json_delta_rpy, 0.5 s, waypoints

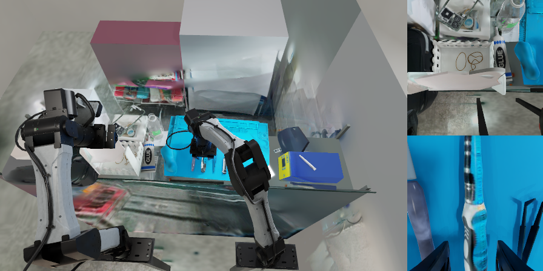R 358 -18 30, -1 1 -100, -5 -100 -1, 39. L 272 295 309, 48 1 -88, 2 -100 1, 97. Camera -99 -42 938, 53 3 -85, 4 -100 -1

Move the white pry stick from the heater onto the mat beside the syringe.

{"right": {"position": {"x": -3.0, "y": -55.6, "z": 60.8}, "rotation": {"roll": 0.1, "pitch": -1.0, "yaw": 10.6}, "grip": 0.41}, "left": {"position": {"x": -0.1, "y": -0.2, "z": 0.2}, "rotation": {"roll": 0.0, "pitch": 0.0, "yaw": -0.1}, "grip": 1.00}}
